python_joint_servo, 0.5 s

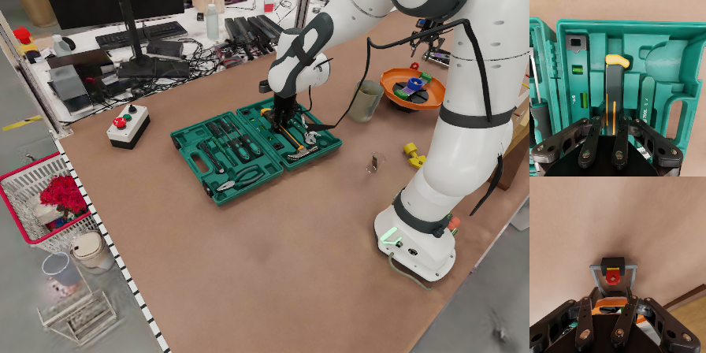R joints 3 19 13 -125 36 130 51, 471 -274 109, -25 47 -85, -88 -47 0, 59. L joints 5 23 -7 -131 7 152 -2, 526 521 34, -1 0 -100, -6 -100 0, 30. Camera -51 1145 757, 46 -46 -76, -63 -77 8
right.servo_j([0.048, 0.331, 0.228, -2.174, 0.635, 2.263, 0.886])
right.gripper.move(0.059)
left.servo_j([0.092, 0.395, -0.115, -2.290, 0.119, 2.659, -0.028])
left.gripper.move(0.030)

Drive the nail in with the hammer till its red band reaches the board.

left.servo_j([0.087, 0.414, -0.110, -2.287, 0.126, 2.677, -0.035])
left.gripper.move(0.000)
